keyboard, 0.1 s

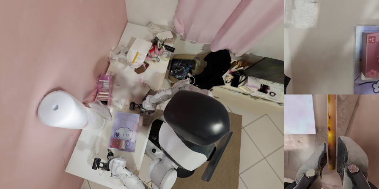R -14 1177 220, -35 93 -4, 14 9 99, 12. L -270 1100 -185, -54 84 6, 14 2 99, 119. Camera 1249, 0 96 30, 100 0 0

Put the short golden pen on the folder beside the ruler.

R> a5 f1 s13 x12 L> x1
